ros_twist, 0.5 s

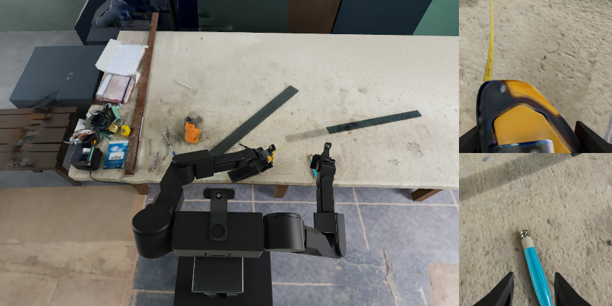R 450 -474 119, 69 -14 -71, -21 -98 -1, 31. L 459 -225 71, 27 -62 -73, -91 -41 1, 66. Camera -190 -35 1278, 50 1 -87, 2 -100 0

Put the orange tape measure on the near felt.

right_twist: {linear: {x: 0.000, y: 0.000, z: 0.000}, angular: {x: 0.00, y: 0.00, z: 0.00}}
right_gripper: {position: 0.032}
left_twist: {linear: {x: -0.003, y: -0.031, z: -0.034}, angular: {x: -0.01, y: -0.01, z: -0.06}}
left_gripper: {position: 0.044}
